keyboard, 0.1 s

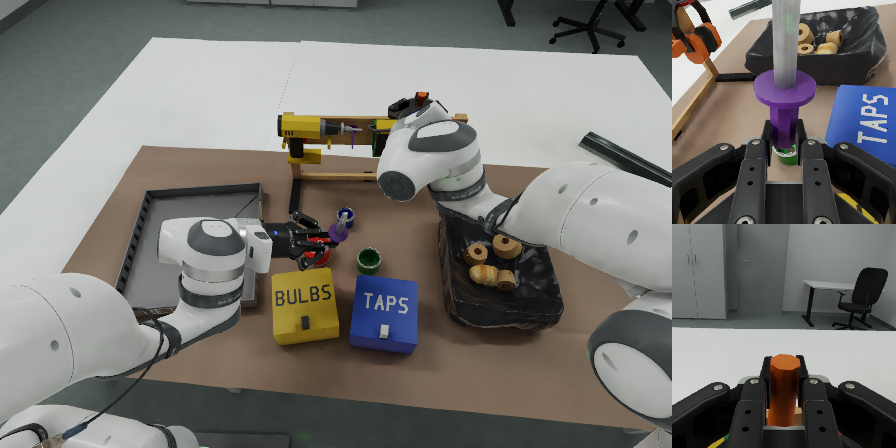R 202 498 731, 30 11 95, 95 -9 -29, 21. L -19 650 423, 85 44 28, 20 22 -95, 22. Camera 866, -1 81 58, 100 1 0

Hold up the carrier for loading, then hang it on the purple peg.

R> x21 L> r1 w1 x22
